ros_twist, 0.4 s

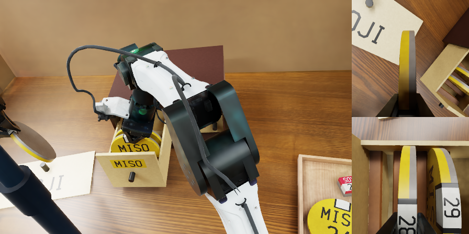R 324 81 154, -5 42 -91, 100 10 -1, 12. L 243 312 265, 34 -12 -93, 69 -64 34, 12. Camera -116 -201 700, 66 24 -71, 18 -97 -16

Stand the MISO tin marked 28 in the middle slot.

right_twist: {linear: {x: 0.002, y: 0.002, z: -0.005}, angular: {x: 0.01, y: -0.01, z: 0.00}}
right_gripper: {position: 0.000}
left_twist: {linear: {x: 0.000, y: 0.000, z: 0.000}, angular: {x: 0.00, y: 0.00, z: 0.00}}
left_gripper: {position: 0.000}
